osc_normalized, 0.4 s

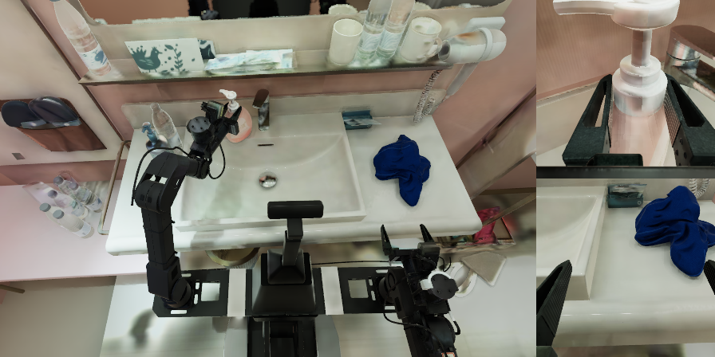R 123 -324 128, 100 3 -4, 3 -100 2, 101. L 514 154 205, 90 -44 0, -44 -90 -1, 34. Camera -152 41 879, 51 1 -86, -1 -100 -1

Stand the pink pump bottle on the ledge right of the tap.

[0.282, 0.104, 0.398, 0.002, -0.049, 0.137, -1.00, -0.148, 0.001, 0.064, -0.016, 0.011, -0.003, 1.00]
